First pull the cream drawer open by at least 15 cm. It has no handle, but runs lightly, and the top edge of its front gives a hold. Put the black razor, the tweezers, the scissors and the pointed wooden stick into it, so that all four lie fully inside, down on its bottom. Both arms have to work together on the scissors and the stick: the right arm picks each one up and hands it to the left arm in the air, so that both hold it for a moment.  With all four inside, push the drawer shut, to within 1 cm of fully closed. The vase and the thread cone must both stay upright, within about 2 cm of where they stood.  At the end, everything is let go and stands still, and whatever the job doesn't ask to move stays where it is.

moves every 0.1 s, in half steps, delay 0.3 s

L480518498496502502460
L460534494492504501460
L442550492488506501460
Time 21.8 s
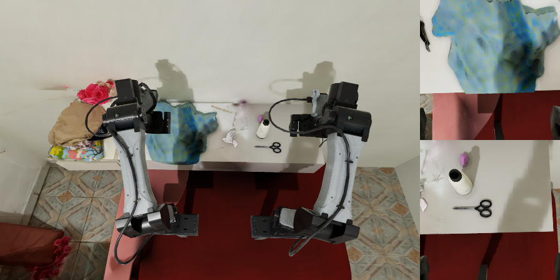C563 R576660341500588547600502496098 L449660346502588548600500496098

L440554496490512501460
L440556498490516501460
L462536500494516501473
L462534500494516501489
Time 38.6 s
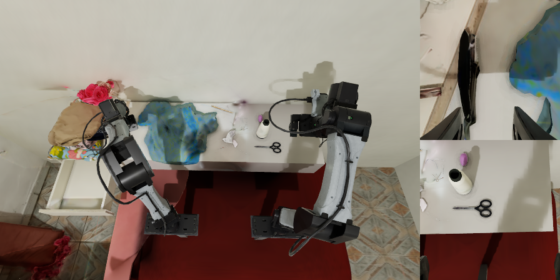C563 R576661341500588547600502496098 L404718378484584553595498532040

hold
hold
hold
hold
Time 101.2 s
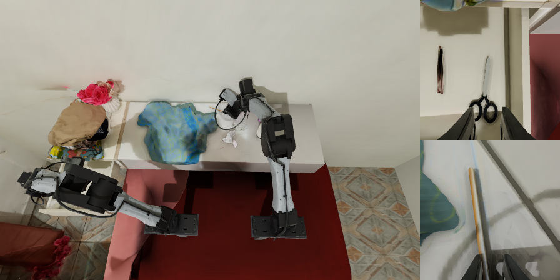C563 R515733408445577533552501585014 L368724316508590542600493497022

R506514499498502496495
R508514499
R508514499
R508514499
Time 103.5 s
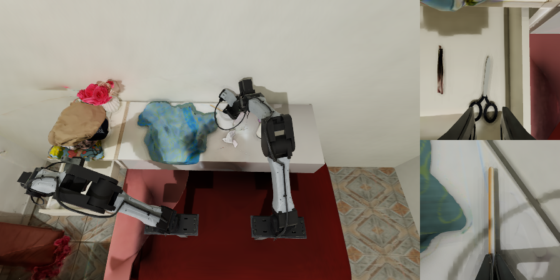C563 R514733406445578530551504586004 L368724316508590542600493497022

R550414501514502499500
R542416520520502500500
R529416533524502502500
R527416533524504502500
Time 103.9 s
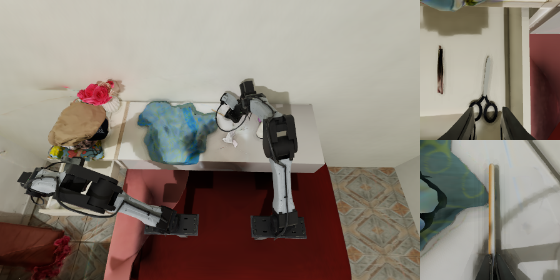C563 R517733399446581523551510585004 L368724316508590542600493497022

R525416533524504502500
R527416533524504502500
R521418534522502504500
R509428527520500504500
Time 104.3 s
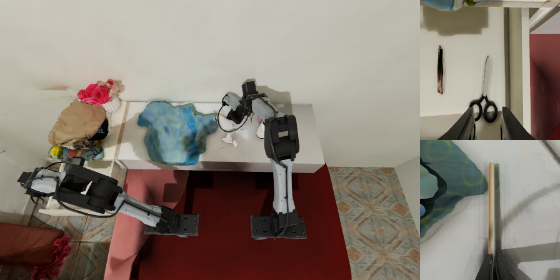C563 R519733398447582522551510585004 L368724316508590542600493497022

R498448520514500503500
R492466515510498503500
R493480511506498503500
R493488507
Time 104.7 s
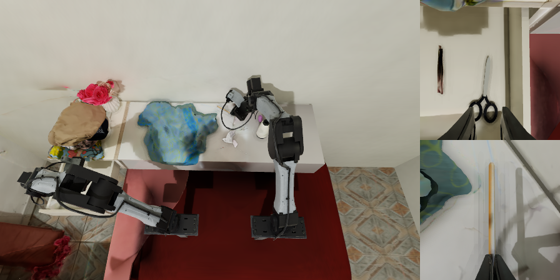C563 R523726400448581528553505585004 L368724316508590542600493497022

R494494503
R494496499
R494498499
R494500499
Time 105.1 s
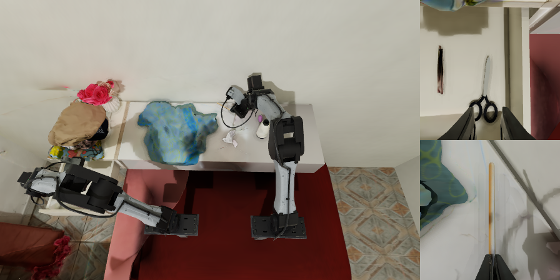C563 R522723402447579531552502585004 L368724316508590542600493497022

R496500500
hold
R500504498
R500504498
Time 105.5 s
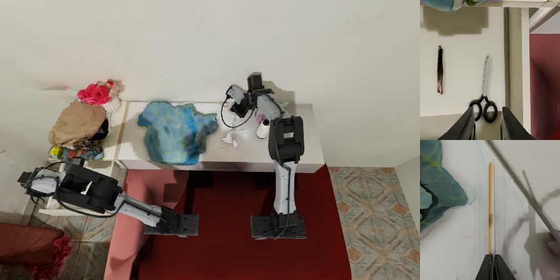C563 R522722402447579531552502585004 L368724316508590542600493497022

R500504498
R500504498
R500504498
R500504498
R501490492495508508500 L512484505502492496514
R499476486493514513500 L525468510507484495514
R497456472488522525500 L544438520513472489506
R498442462483528532500 L553406531521462490500
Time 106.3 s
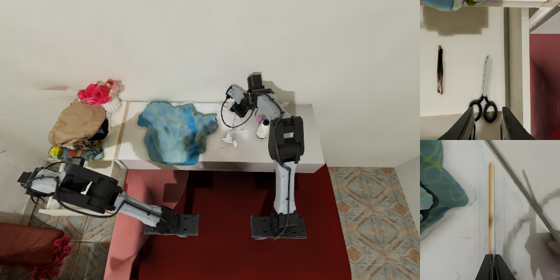C563 R522722402446579531552502585004 L368725316508590542600492497026

R496438459476532538500 L560390544527458487500
R496442459472534541500 L567396551530456481500
R490456461470532541500 L569412551530458477500
R484466460468530541500 L571424551529462473500
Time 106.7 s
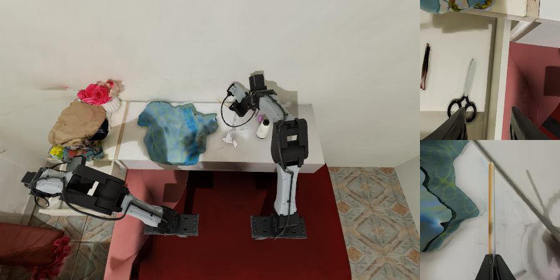C563 R520714399441573534558510581004 L376718317508588546599486510035

R485480466471524533500 L554440543524470478500
R479484466471520533500 L552444545526474478500
R471482465470516535500 L558446548528478477500
R471486465471514531500 L556448548528482477500
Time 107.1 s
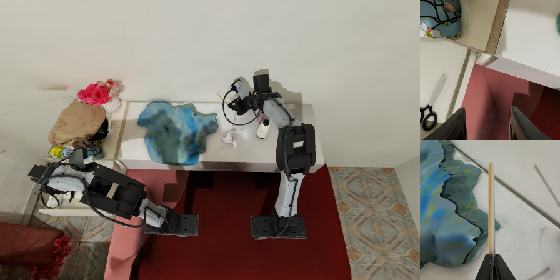C563 R518704396432563537565528570004 L387706323507581558593474526035

R465486466469512533500 L559446552529484475500
R453486465468510535500 L565450555531486471500
R451492463469508531500 L562456548527488472500
R446494461467506533500 L563456550527490470500
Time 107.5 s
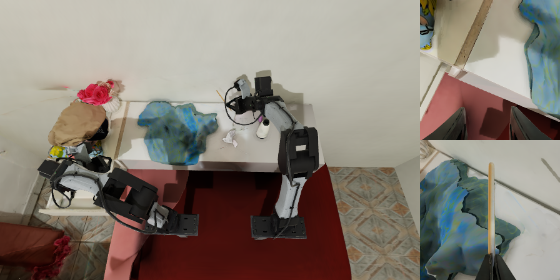C563 R515698393425554539565546561004 L397700330509572568585459532035

R441494462464506535500 L567458553527492466500
R447498463465506531500 L564462548525494468500
R446500461461504530500 L568462547524494464500
R443498462461504532500 L571462551524496462500
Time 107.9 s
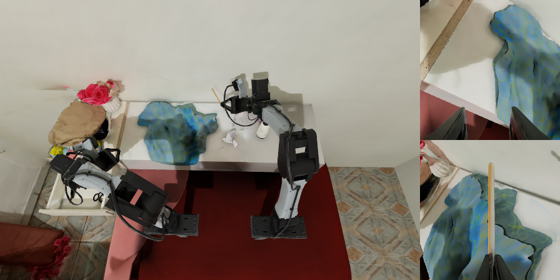C563 R508695391419545537558559555004 L405697336514563576579446530035

R451500465465504529500 L566466545522498464500
R449500463459502528500 L570466543518500458500
R445498463457502530500 L574466543518502456500
R451500467461500526500 L567468539516502459500
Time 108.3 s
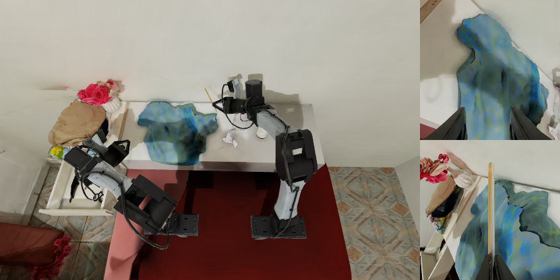C563 R499691388413535534548574548004 L415694344521551583570433524035

R449506465457500526500 L569468537512504455500
R447506467455500528500 L573468539511506453500
R453514469458500522500 L565472532508506457500
R449522469452496521500 L569474533504508454500
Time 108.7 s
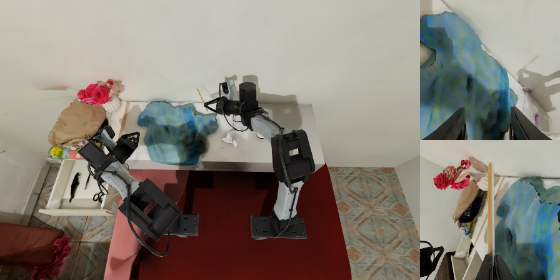C563 R490686384407523530533586538004 L426691352530537588557419515035

R446524473452496523500 L571472537505508452500
R452532477454496520500 L563476532502508456500
R448548477446496517500 L563486530495510451500
R448550479446496517500 L565490536493512449500
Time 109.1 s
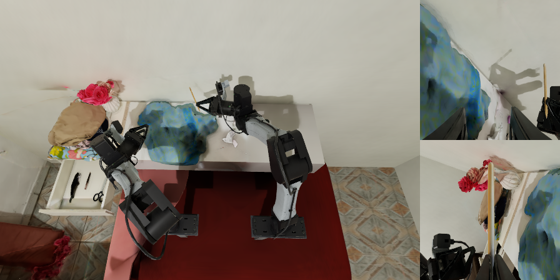C563 R482678380404510525518593531004 L436686360540523589544410503035

R453548483450496515500 L559494534492512455500
R463552488455498510500 L551498529488510457500
R474554496459500504500 L543498528488508463500
R480550498468502503500 L539498528489506467500
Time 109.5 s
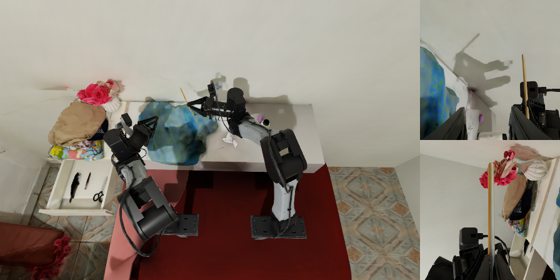C563 R475676377402502520506598519004 L445683365549513586529404497035

R482548500474502501500 L530498525491504473500
R482548502478502500500 L522498522492502477500
R485552505480504498500 L516498520494500481500
R489548505484504496500 L512498517495500485500
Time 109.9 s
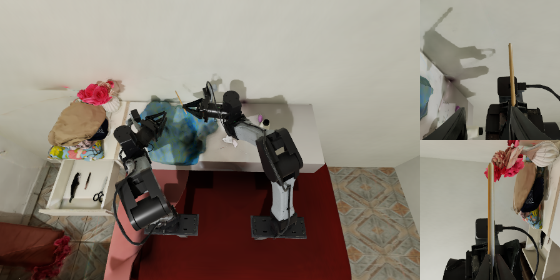C563 R471676374401498517500600507004 L454682369558505582512401498035

R491544507486506497500 L512498517495498487500
R493544507488506497500 L512496517497498490500
R493544507488506497500 L512494519499500490500
R493546507488506497500 L506494517499498492500
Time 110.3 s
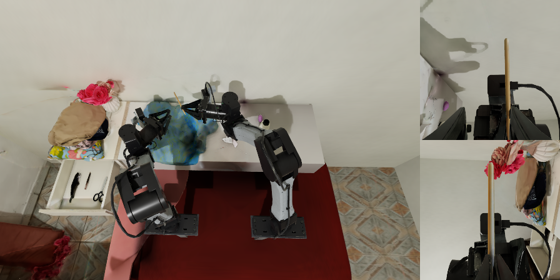C563 R470677374401498516499600503004 L457682371560503580505400500035

R495542508488504497500 L501496514499498494500
R498532504492504497500 L499492512
R500514502 L497492512
L497492512
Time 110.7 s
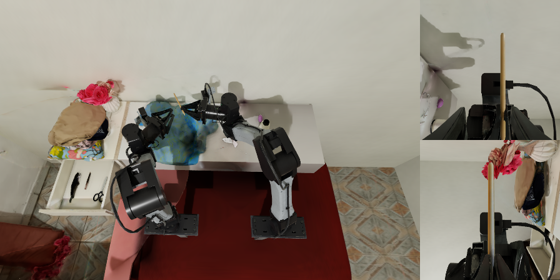C563 R469681375401500517500600500004 L459682372561501579500400502035

L497490512
L497490510
L497490508
L497490508
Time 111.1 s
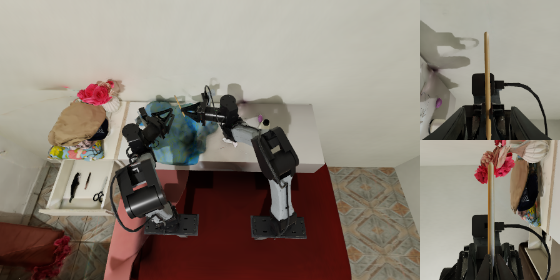C563 R469682375402501519500600498004 L459683372561501579499400502035

L497490506
L500492504
L500494502
L500496502
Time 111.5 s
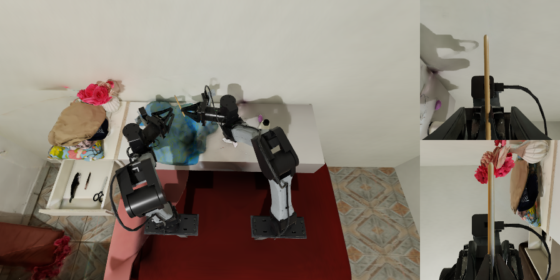C563 R469682375402501519500600498004 L459682373560501580499400502035

hold
hold
hold
hold
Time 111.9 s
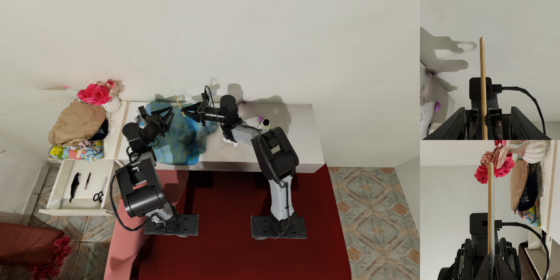C563 R469682375402501519500600498004 L459681374560500580499400501035

L511504513
L520506526
L518508524
L514506523
L510504523
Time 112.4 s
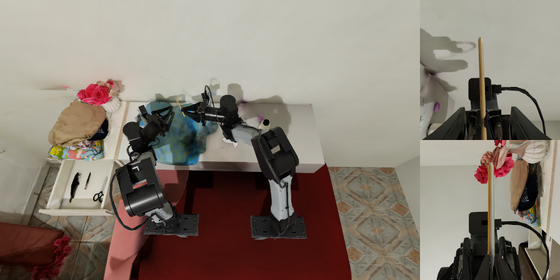C563 R469682375402501519500600498004 L460681375561500579500400501035

L512502523
L508502519
L506502517
L506502517
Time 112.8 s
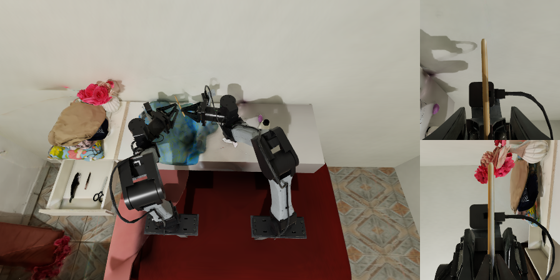C563 R469682375402501519500600498004 L463682378561500579500400501035

L506502517
L506500517
L503500512
L501502506
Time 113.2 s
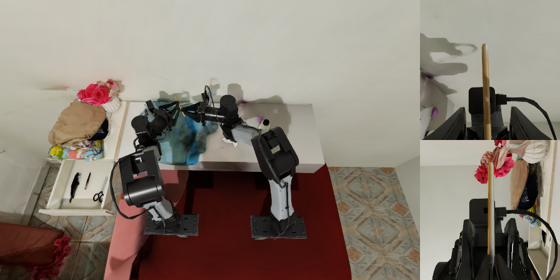C563 R469682375402501519500600498004 L465683381561500579500400501035

L500504502
L500504502498498500494
L500504502498498500494
L498504500498498500488
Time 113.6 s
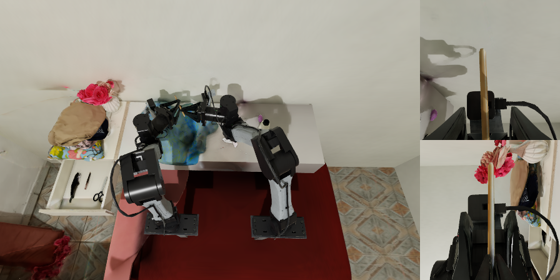C563 R469682375402501519500600498004 L466682383561500580500400500035

L498504500498500500488
L500504500498500500488
L500502500500500500489
L500502500500500500491
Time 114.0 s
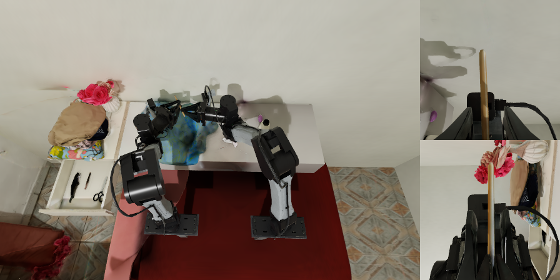C563 R469682375402501519500600498004 L466682383560500580500400500022

L500502500500500500493
L500502500500500500495
hold
hold
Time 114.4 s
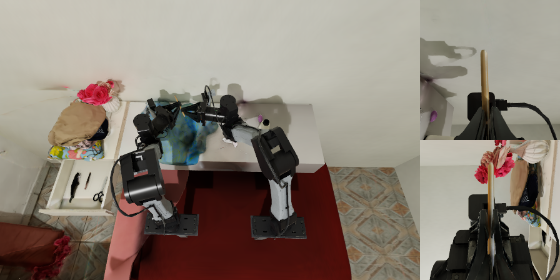C563 R469682375402501519500600498004 L466683383560500580500400501005

hold
L500502500500500500504
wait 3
R500500502498500500526
R500500500498500500526
R500500500500500500514
hold
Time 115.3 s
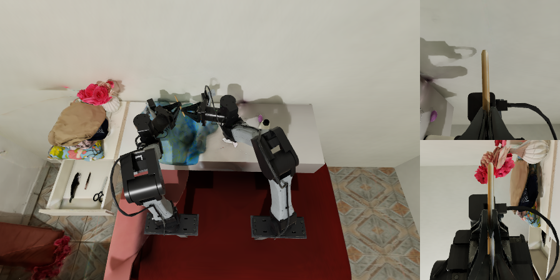C563 R469682375402501519500600498015 L466683383560500580499400501004

L500496498
hold
R520500498 L480502482499498510500
R539500494 L459506466498498518500
R555498487 L441502448501498528500
R565480488 L434494435508500537500
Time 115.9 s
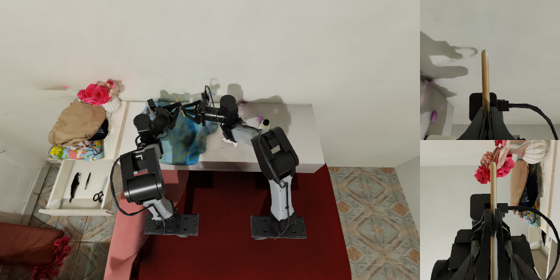C563 R469683375402501519500600498029 L466684383560502580499400502004

R569464491508500503500 L440498432508504539500
R572462481508500505500 L444502432510508541500
R575468469508500503500 L444500434510510543500
R565476472 L455486447516512540500
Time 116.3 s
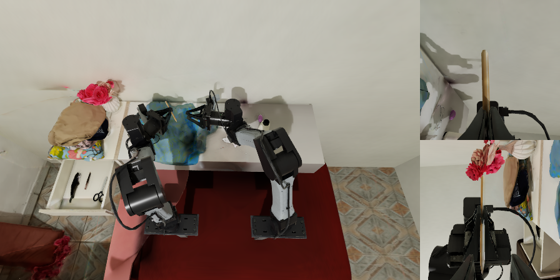C563 R476687372402503518502600495029 L454687376555515582511401511004

R554476477506498503500 L450470453522512546500
R548476479508498503500 L444470452520512546500
R540478484506498503500 L452470461522512542500
R527476491506500503500 L447470463524512546500
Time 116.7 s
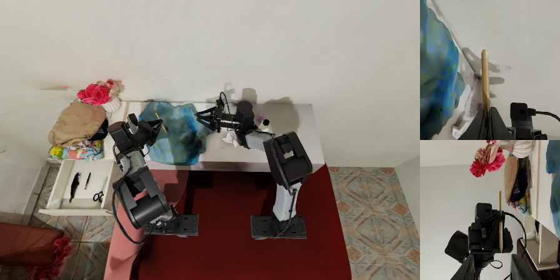C563 R485685369402503519502600495029 L446692367553528580522404519004

R518476496506500503500 L444476456518512546500
R514478497506500503500 L446478461516510542500
R514478499506502503500 L439482462516512546500
R514478501506502503500 L434494457510512545500
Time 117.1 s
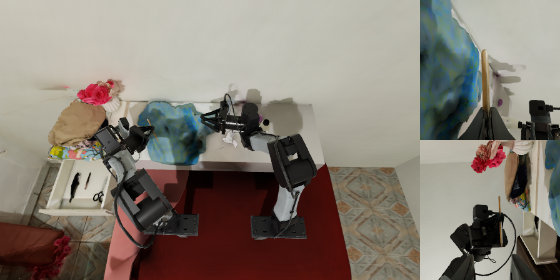C563 R489685366402502518501600495029 L438693360550537579536409521004

R516480502 L426502455506510545500
R512482501 L424504454505512549500
R508490501 L424504452503512549500
R502496500 L422506450501512548500
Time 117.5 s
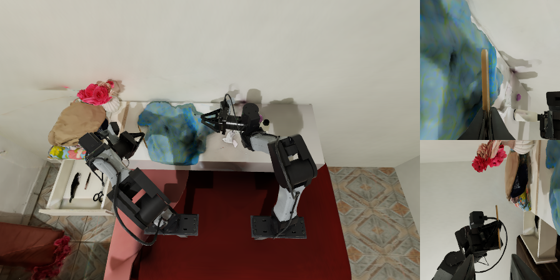C563 R489684366402502518501600497029 L429692352545545577549416521004

L421508448498512546500
L421512446496512544500
L423514446494512542500
L423518448490514539500
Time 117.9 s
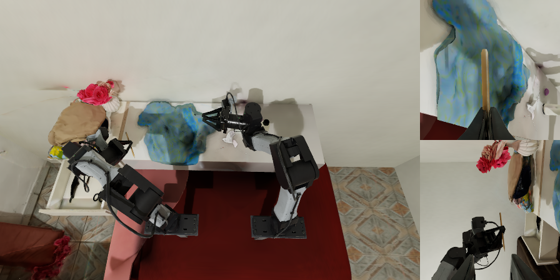C563 R490682366402501518500600498029 L417694343538556574565427522004

L423520448488514537500
L422522450488514537500
L422526450489514535500
L424530454487516533500
